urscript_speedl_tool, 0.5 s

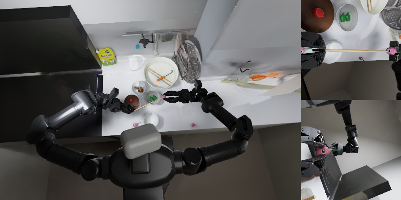R 85 948 310, -99 -11 -7, -11 37 92, 26. L -127 1036 242, 80 58 -13, 13 -38 -92, 6. Camera 1219, -1 96 29, 100 1 0

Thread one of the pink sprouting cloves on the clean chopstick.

speedl(in_tool([-0.003, -0.002, 0.007, 0.06, 0.00, 0.03]), a=5) # right
rq_move(255) # right
speedl(in_tool([0.000, 0.000, 0.000, 0.00, 0.00, 0.00]), a=5) # left
rq_move(255) # left
